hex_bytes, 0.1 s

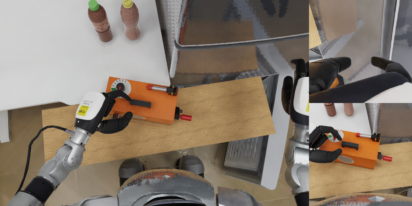R 373 611 220, 1 60 80, -4 -80 60, 38, tips -19 96 190, -19 148 198, -18 100 111, -38 101 108, -57 106 101. L -81 732 146, 86 48 18, -7 -25 97, 31, tips 10 97 191, 12 145 196, 12 102 112, 31 108 109, 50 113 101. Camera 891, 0 98 21, 100 0 0

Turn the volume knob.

8008008008008008009038008008008008008008008008008008008008008008007E5836825888842821B97800800800800800800800800800800800800800800800
